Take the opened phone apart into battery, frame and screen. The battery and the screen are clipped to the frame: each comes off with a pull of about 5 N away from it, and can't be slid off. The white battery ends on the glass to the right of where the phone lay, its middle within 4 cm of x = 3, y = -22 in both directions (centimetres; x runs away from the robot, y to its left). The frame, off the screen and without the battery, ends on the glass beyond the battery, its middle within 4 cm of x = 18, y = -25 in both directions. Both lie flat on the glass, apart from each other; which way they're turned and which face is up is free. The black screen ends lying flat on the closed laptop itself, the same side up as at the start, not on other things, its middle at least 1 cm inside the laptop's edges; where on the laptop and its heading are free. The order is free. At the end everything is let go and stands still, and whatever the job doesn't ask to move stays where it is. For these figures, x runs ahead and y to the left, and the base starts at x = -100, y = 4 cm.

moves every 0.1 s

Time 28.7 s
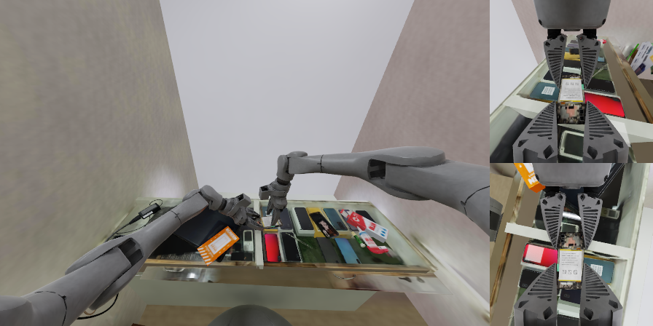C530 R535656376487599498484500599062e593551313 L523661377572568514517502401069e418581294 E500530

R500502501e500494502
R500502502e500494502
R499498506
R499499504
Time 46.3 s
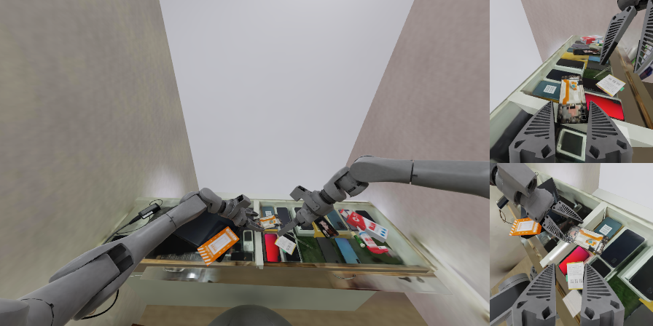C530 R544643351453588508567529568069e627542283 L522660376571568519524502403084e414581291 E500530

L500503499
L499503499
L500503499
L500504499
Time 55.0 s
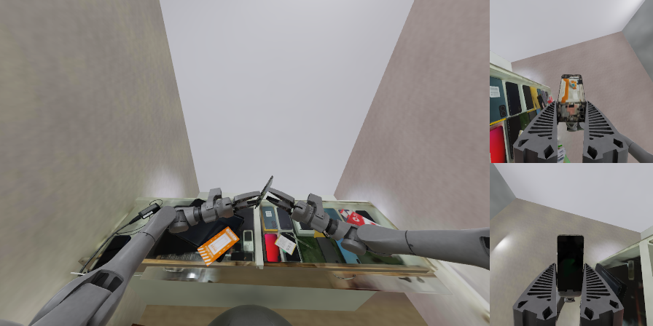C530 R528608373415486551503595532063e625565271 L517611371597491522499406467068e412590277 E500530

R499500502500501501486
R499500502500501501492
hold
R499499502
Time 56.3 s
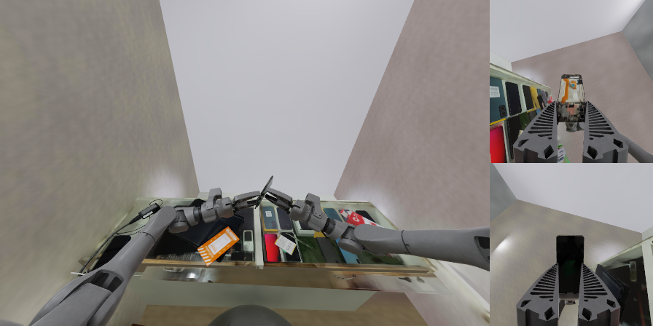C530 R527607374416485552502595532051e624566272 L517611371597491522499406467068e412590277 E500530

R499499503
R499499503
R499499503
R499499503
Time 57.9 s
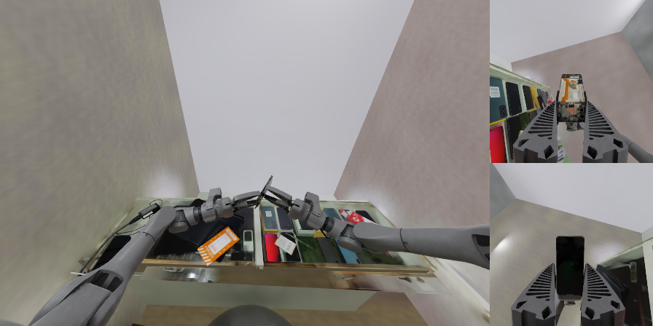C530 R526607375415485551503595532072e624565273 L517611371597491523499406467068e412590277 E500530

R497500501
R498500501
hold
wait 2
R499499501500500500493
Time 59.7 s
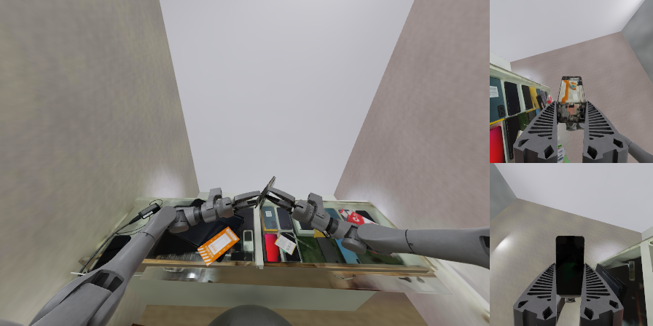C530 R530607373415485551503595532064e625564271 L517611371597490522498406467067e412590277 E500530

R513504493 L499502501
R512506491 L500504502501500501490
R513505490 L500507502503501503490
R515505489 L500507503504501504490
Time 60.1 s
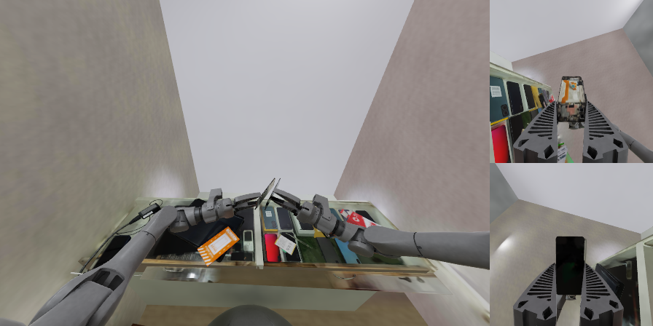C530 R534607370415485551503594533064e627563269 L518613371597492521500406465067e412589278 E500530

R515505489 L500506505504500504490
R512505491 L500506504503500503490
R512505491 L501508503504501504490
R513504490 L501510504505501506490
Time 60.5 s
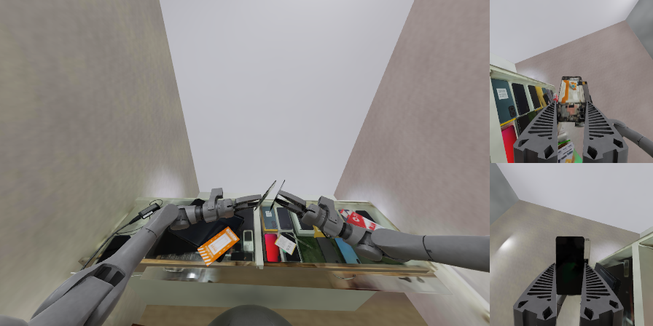C530 R539607368415485551503594533064e628562266 L518617371598497520505408460067e412588280 E500530

R514504490e504500488 L501510506506501506490
R514504490e503501487 L502511505506501506490
R513507489 L501508505505501505490
R512506490 L501509505505501505490
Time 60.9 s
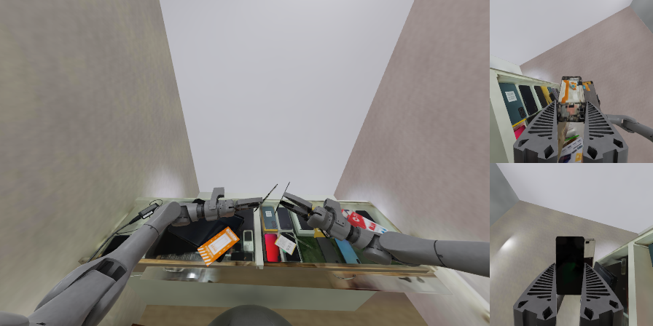C530 R544607365415485551503595532064e629562263 L519621373598504518512412454067e412586283 E500530

R512501491 L501512505507502506490
R513501491 L502513506507502507490
R513501491 L501511507507501507490
R508503493 L503511506507501507490
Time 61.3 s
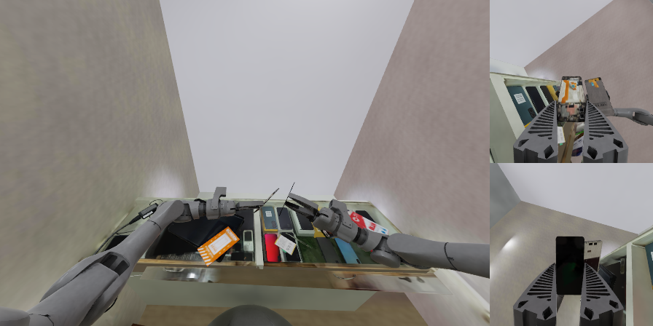C530 R548606362415485551503594533064e630561261 L520627374598512516519418446067e412584286 E500530

R504504495 L505513506507502508490
R501504496 L506512506508502508490
R501504497 L505509507507501507490
R500504497 L507508506507501507490
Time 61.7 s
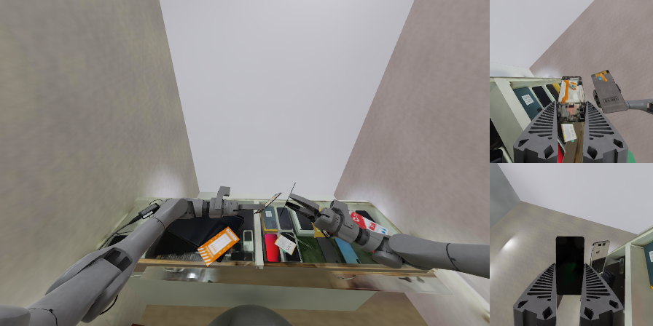C530 R548606362415485551503595533064e630560260 L522632376597521515526426438067e413583288 E500530

R500504497 L509508506507502507490
R500502498 L510508506507502507490
L510507507507502507490
L511506506507502507490
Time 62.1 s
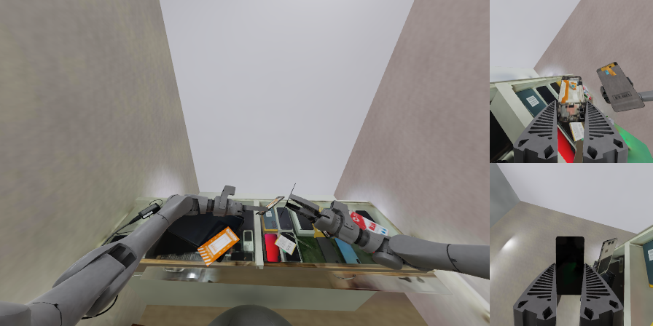C530 R548607362415485551503595532064e630560260 L525636377594530515531434431067e415583290 E500530

L512505506507502506490
L513505506507502506490
L514505506507502507490
L509501505505501504490
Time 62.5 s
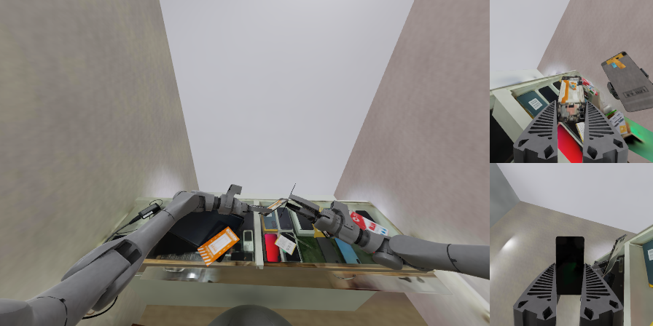C530 R549607361415485551503595532064e630560260 L530639379592537515535443425067e417582292 E500530

L509501505505501504490
L511505505506501506490
L514504505507502507490
L514505506507502507490
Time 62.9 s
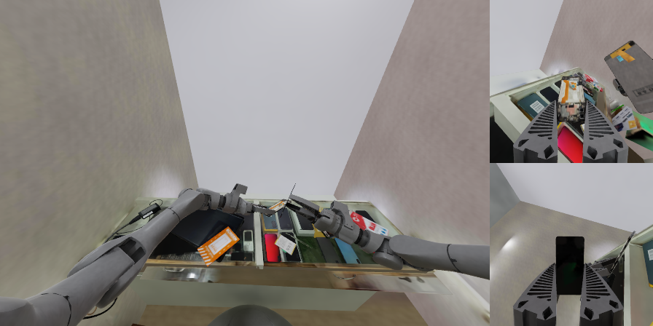C530 R548607361415485551503595532064e630560260 L534642380588544516538452421067e418582294 E500530

L509502505504501504490
L510501504504501504490
L511505505506502506490
L514505505507502506490
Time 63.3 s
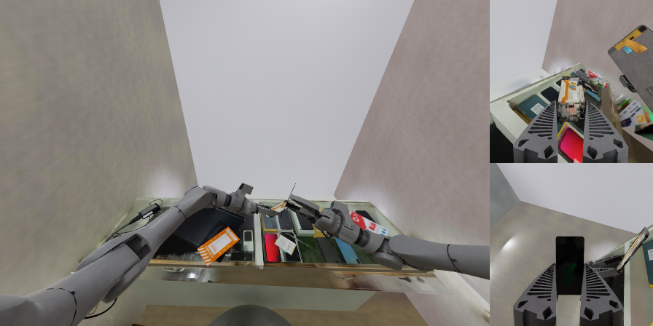C530 R548607361415485551503595532064e630560260 L538644382585549518540461417067e421581296 E500530

Re500504496 L513504507507502506490
Re500504496 L510501504505502504490
R501506497 L510500505505501504490
R500501501 L511504506506501506490
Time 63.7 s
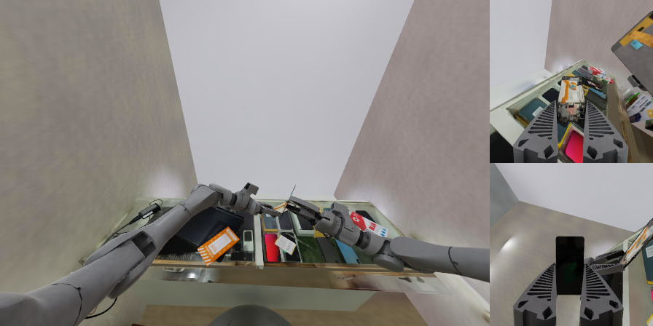C530 R548608360415486551503595531064e630561259 L541646383582554520541470414067e424581298 E500530

R500496504 L514505505506502507490
R500497503 L514505506506502507490
L510501504504501504490
L509502504505501504490
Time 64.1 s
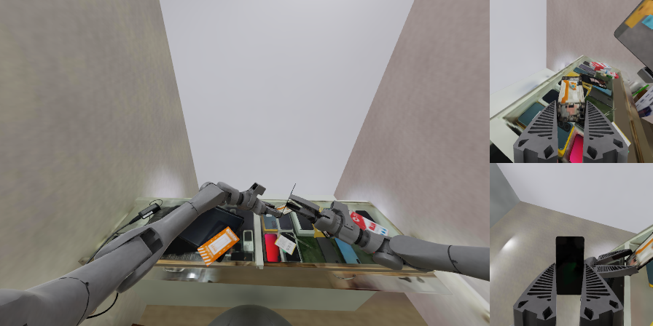C530 R549607361415485551503595532064e630561259 L546649385578559522541479411067e427580301 E500530

L510506505506502506490
L514505505506502507490
L513504507506502506490
L509503505504501504490
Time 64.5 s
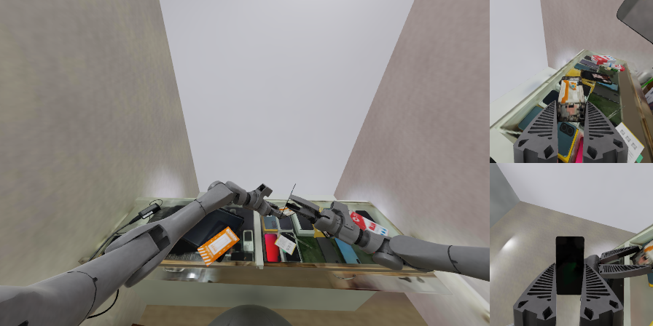C530 R548607361415485551503595532064e630561259 L550651386573564525540489409067e431579303 E500530

L506503505504501503490
L506506504504501504490
L507507504503501504490
L507505504503501503490
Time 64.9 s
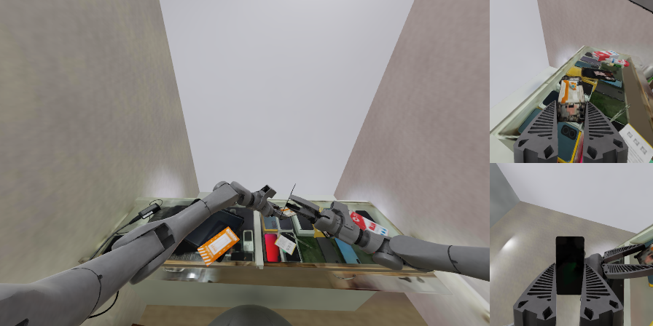C530 R548607361415485551503595532064e630561259 L552654387570567526539495408067e434578304 E500530

L505505504503500502490
L505504504503500502490
L505505502502501502490
L504504502502501502490
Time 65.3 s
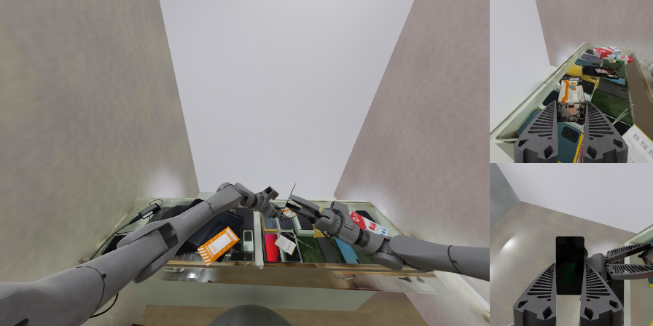C530 R548607361415485551503595532064e630561259 L554656387568568528538499408067e436578305 E500530

L503503503
L502503503
L501503502
L501503502
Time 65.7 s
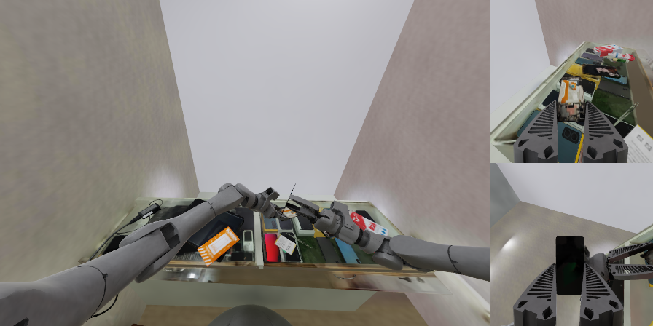C530 R548607361415485551503595532064e630561259 L555658388568568528538500408067e437578305 E500530

L501503502
L501504501
Re500504496 L501503501
Re500504496 L501503501
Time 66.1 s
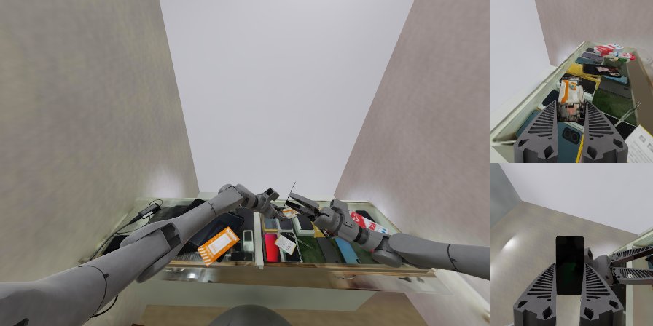C530 R548606362415485551503594533064e630562259 L555659388568568528538500408067e438578305 E500530

R501507496 L501503501
L501503501501500501490
R500495503 L501503501
R500497502 L500503500
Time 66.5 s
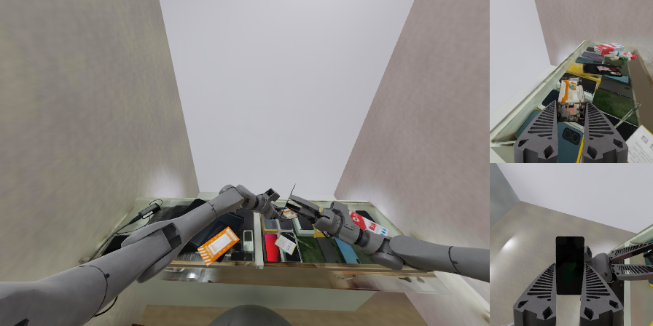C530 R548607361415485551503595532064e630562258 L555659388567568529538501408067e439578305 E500530

L500504500
L500504501
L500504501
L500504500
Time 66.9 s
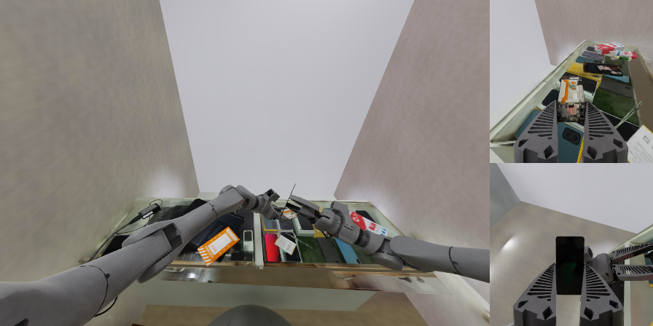C530 R548607361415485551503595532064e630562258 L555660388567568529538501408067e439579305 E500530

L500504500
L500503500
L500503500
L500503500
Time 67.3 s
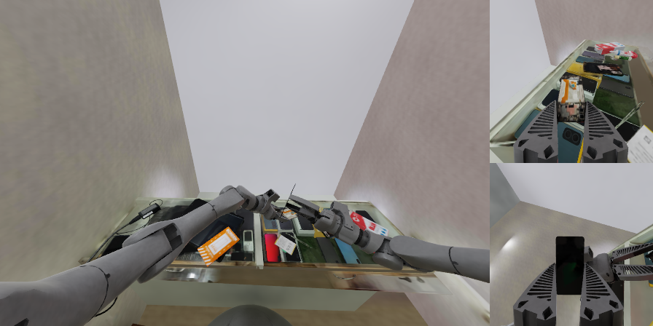C530 R548607361415485551503595532064e630562258 L555661388567568529538501408067e439579305 E500530

L500502500
hold
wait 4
L500501500500500500525
L500501500500500500525
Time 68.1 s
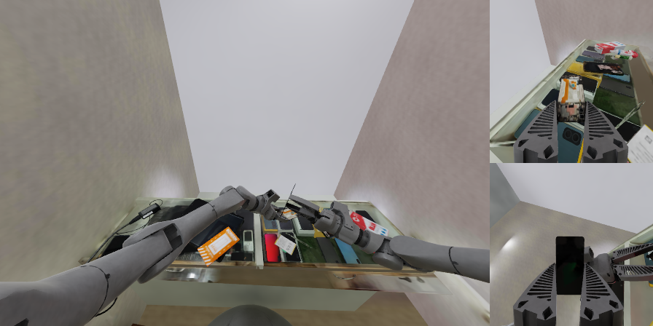C530 R548607361415485551503595532064e630562258 L555661388567568529538501408077e439579305 E500530

L500500500500500500524
L500499500500500500505
hold
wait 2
L495493498
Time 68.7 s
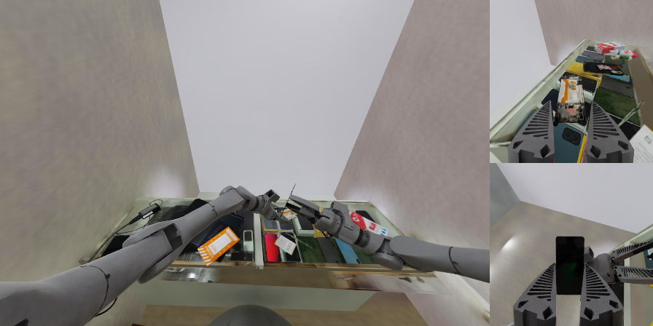C530 R548607361415485551503595532064e630562258 L555660388567568529538502408090e438579305 E500530

L491485497
L485474493499499498500
L480466490497499496500
L480473488492498492500
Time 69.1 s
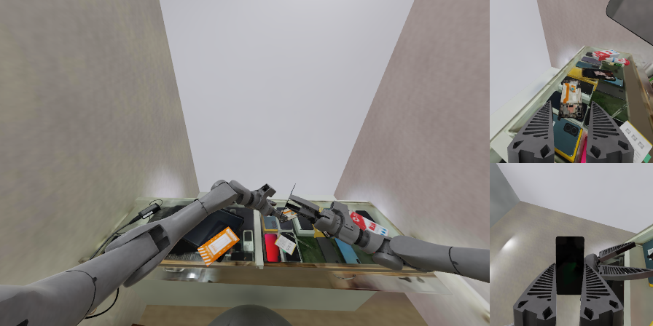C530 R548607361415485551503595532064e630562258 L549649386570566528540497408090e430579302 E500530

L483480487489498488500
L486487486487497487500
L488487487487497486500
L489487487487497486500
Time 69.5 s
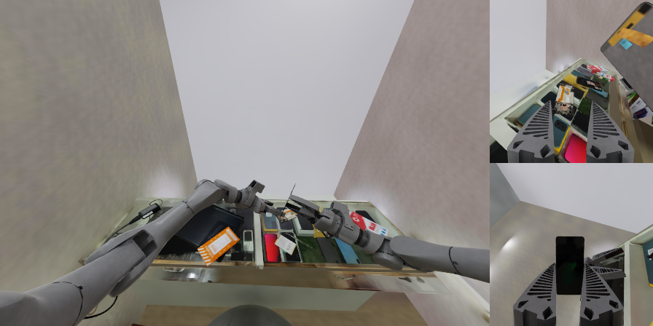C530 R548607361415485551503595532064e630562258 L544641382580556521541474412090e423581298 E500530

L487488488488497486500
L488487487488497486500
L488488487487496486500
L488488488487496486500
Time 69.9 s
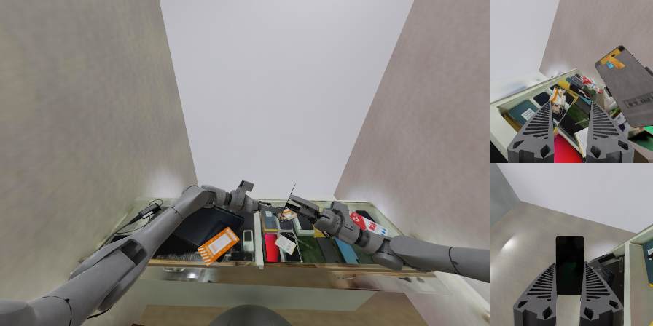C530 R548607361415485551503595532064e630562258 L539635378589541517537452421090e418583292 E500530

L487489487487497486500
L487488487487497486500
L488488487486497486500
L488488487486497486500
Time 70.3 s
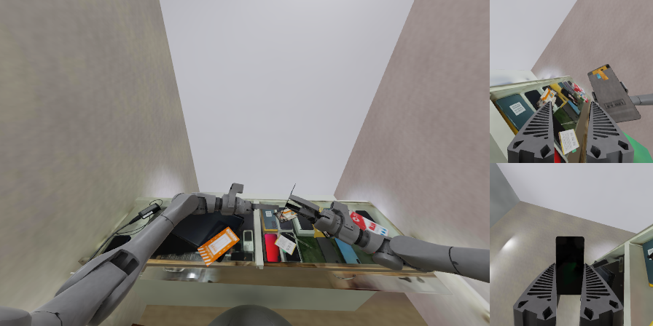C530 R548607361415485551503595532064e630562258 L534628373595526515529432432090e416586286 E500530

L488487488487497486500
L488487487487497486500
L488487487487497486500e500513481
L488487487487497486500e502513481
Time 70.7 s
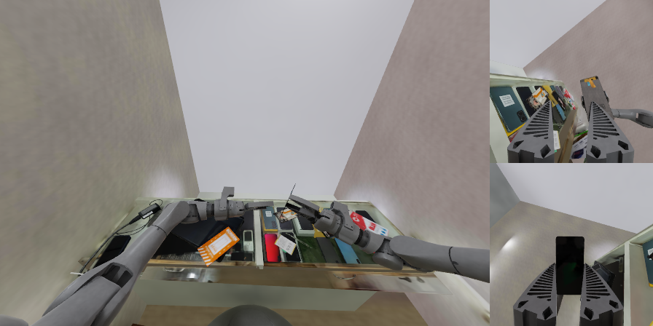C530 R548607361415485551503595532064e630562258 L529622370598510517517417447090e415590280 E500530

L491486486486497485500
L491486487486497485500
L492486487487497485500
L502491489492498491500
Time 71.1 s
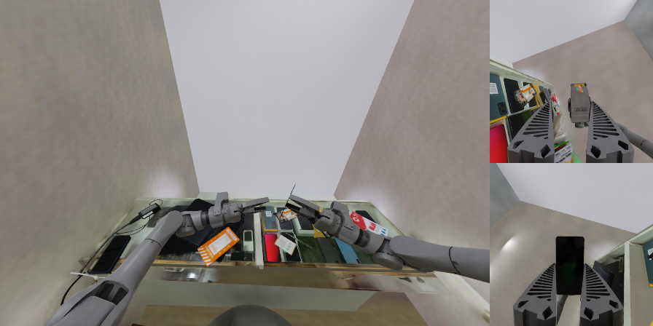C530 R548607361415485551503595532064e630562258 L526616365598494521503408462090e416594273 E500530

L510496491496499496500
L514493493498500497500
L514493493498500498500
L513493494
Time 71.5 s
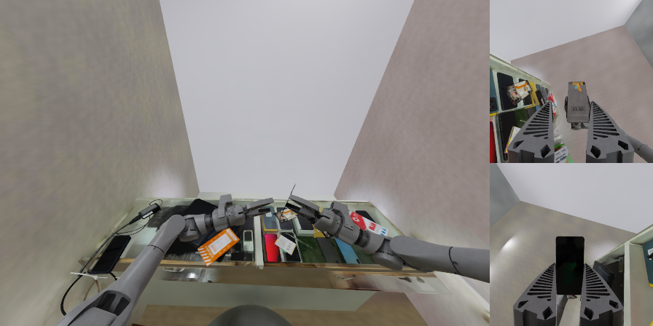C530 R548607361415485551503595532064e630562258 L530615363597492522501406465090e418597270 E500530

L512494494499500498500
L510495496499500497500
L509495496
L506496498
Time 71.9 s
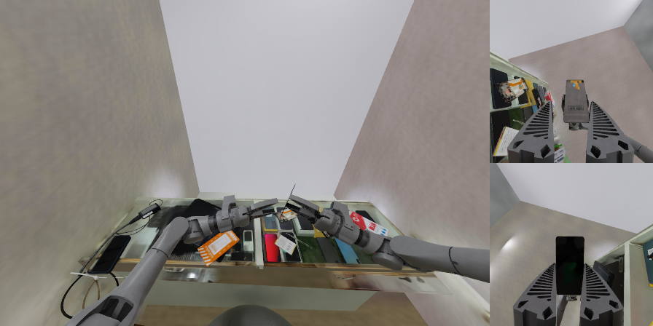C530 R548607361415485551503595532064e630562258 L534614361597491522499406466090e420599268 E500530

L505496499
L506496499
L507496499
L507496499
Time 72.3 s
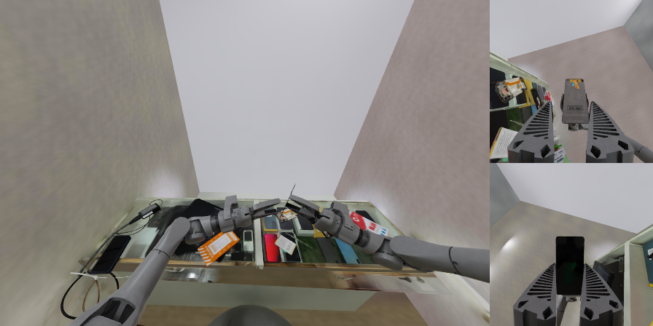C530 R548607361415485551503595532064e630562258 L536613360597491522499406466090e421600267 E500530

L507496499
L506496499
L505496499
L504496499
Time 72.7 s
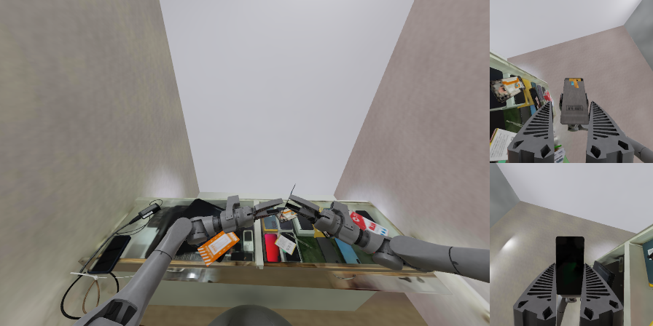C530 R548607361415485551503595532064e630562258 L538613360597491522499406466090e422600267 E500530

L504497499
L504497500
L503497500
L503497500
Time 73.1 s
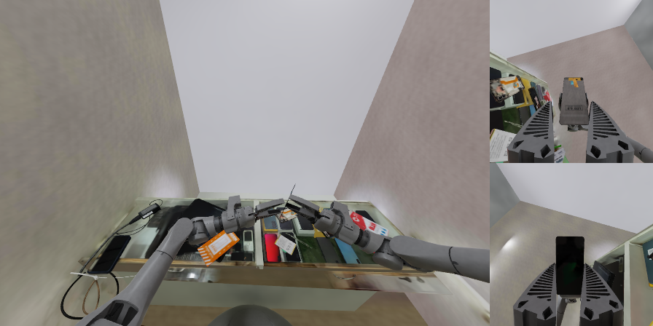C530 R548607361415485551503595532064e630562258 L540613359597491522499406466090e423601267 E500530

L503497500
L503497500
L503497500
L503497500
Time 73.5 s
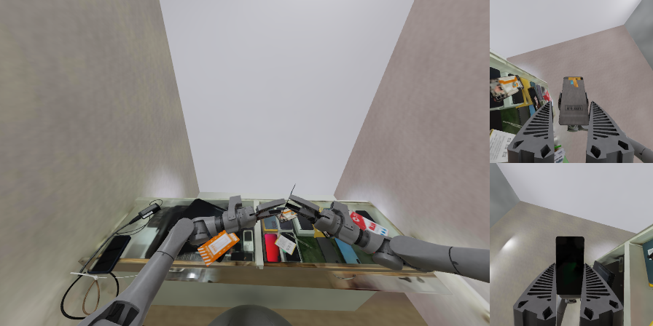C530 R548607361415485551503595532064e630562258 L541613359597491522499406466090e423601266 E500530

L502497500
L502497500
L503497500
L503496500
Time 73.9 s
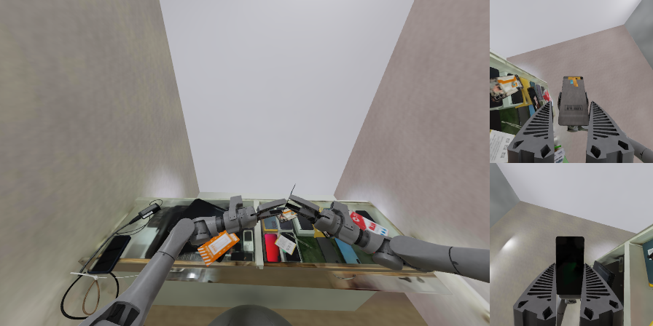C530 R548607361415485551503595532064e630562258 L542612359597491522499406466090e424601266 E500530

L503496500
L503497500
L502497500
L501498500
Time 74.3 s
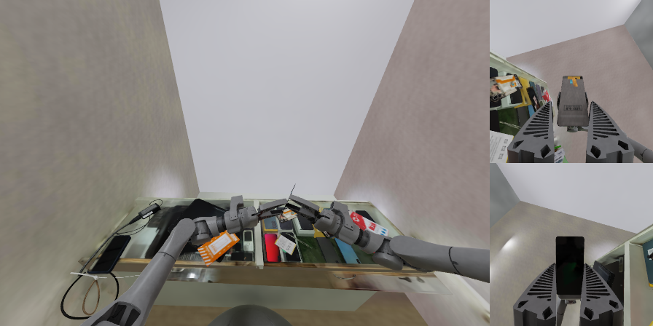C530 R548607361415485551503595532064e630562258 L542612358597491522499406466090e424601266 E500530

L500498500
L500498501
L500497501
L500497501
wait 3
L500498501499500500493
L501496501499499500493
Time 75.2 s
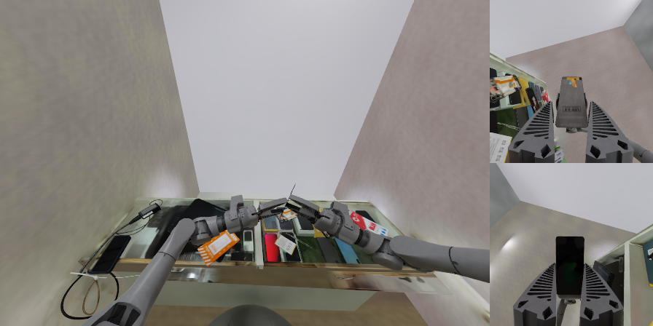C530 R548607361415485551503595532064e630562258 L542611359597490523498406466086e424601266 E500530

L501498500499500500486
L501501498499500500486
L500502499499500500486
L500502499499500500486
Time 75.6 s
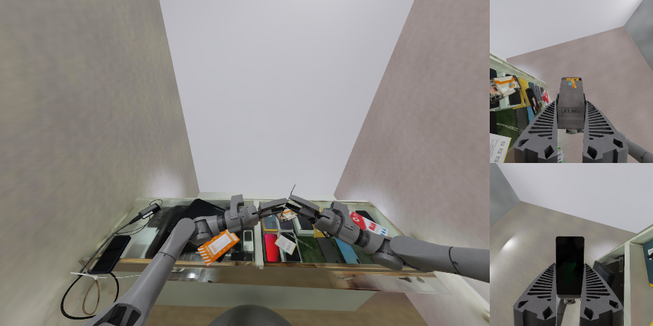C530 R548607361415485551503595532064e630562258 L543611359597490523499406467066e425602265 E500530

L500500499499500499486
L500500499499500499486
L500500499500501500493
L500500499500501500493
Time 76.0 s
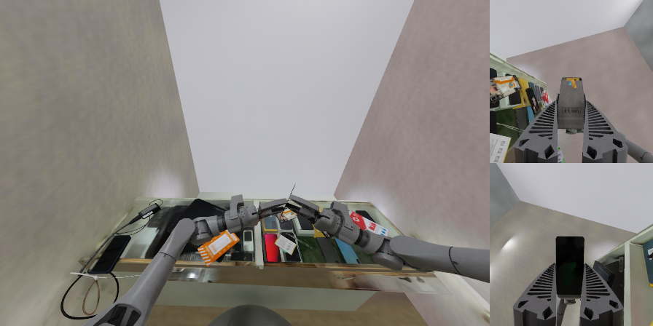C530 R548607361415485551503595532064e630562258 L543611359597490523498406467065e425602265 E500530

L500500499500500500493
hold
hold
hold
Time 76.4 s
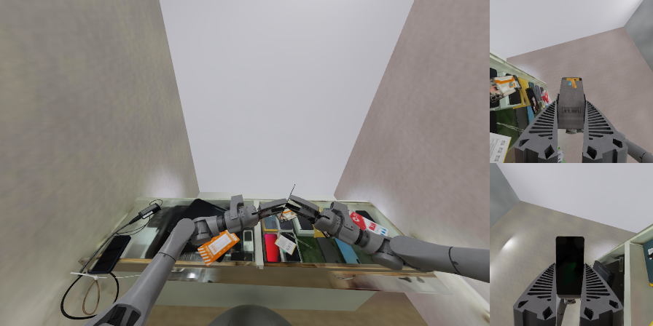C530 R548607361415485551503595532064e630562258 L542611359597490523498406467065e425602265 E500530

hold
R501500501500500500529
R501500501500500500529
R501500501500500500519
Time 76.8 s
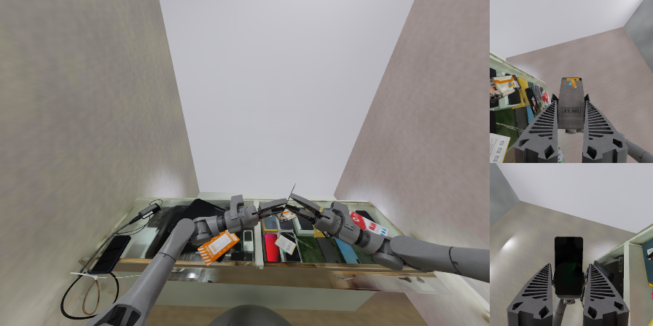C530 R549607361415486551503595532090e630562258 L543610359597490523498406467065e425602265 E500530

hold
hold
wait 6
L494496504
L487490508
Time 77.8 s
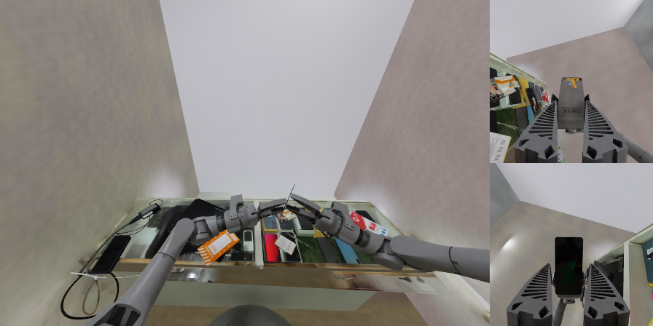C530 R549608361415486551503595532091e630562258 L541610359597490523498405467065e424602265 E500530

L479483508503499506490
L474481506505498512490
L475482501506497515490
L479487497506497515490e476490493
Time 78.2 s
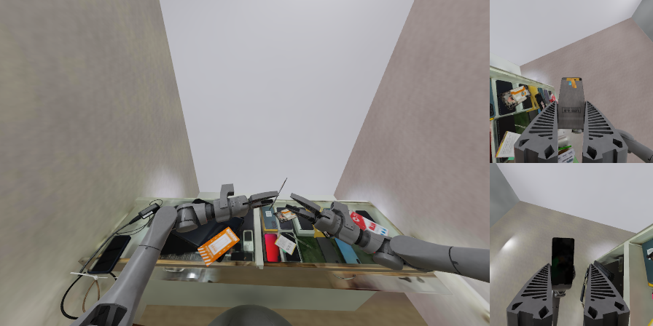C530 R549607361415485551503595532091e630562258 L532603362596504527515409461065e419600263 E500530

L481488496506498515490e472486496
L477491500506497517490
L477488500506497516490
L479486498507497515490e472480501
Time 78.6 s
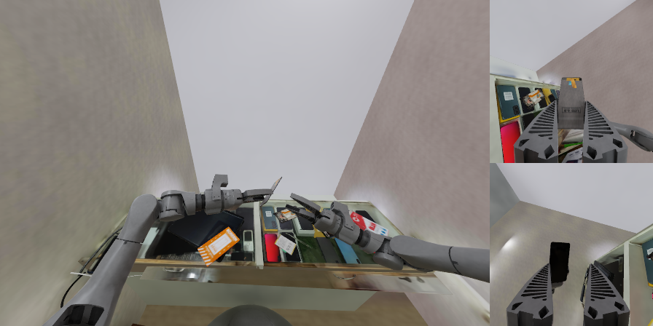C530 R549607361415485551503595532091e630562258 L523598361592523532536418456065e410595262 E500530

L481488499507497514490e467474502
L479491502506497514490
L488494502503498508490
L495495502502499503490
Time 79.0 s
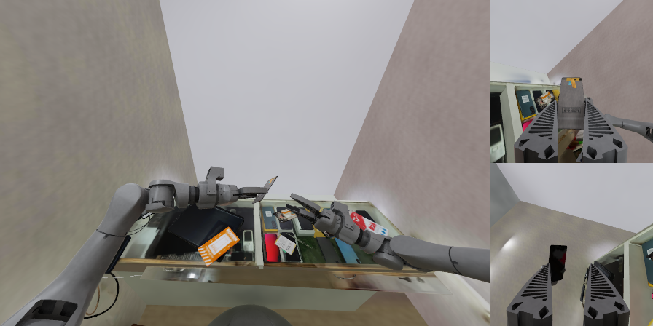C530 R549607361415485551503595532091e630562258 L517596361587534536549427452065e402588263 E500530

L499497501e496495501
L500497501
L500497501
L500497500
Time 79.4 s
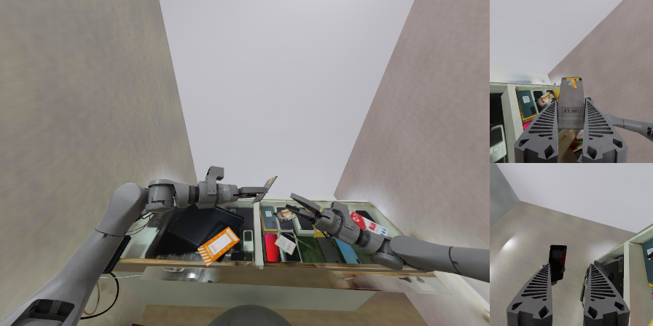C530 R549607361415485551503595532091e630562258 L517596361586534537549427452065e401587263 E500530

L500498501
hold
hold
hold
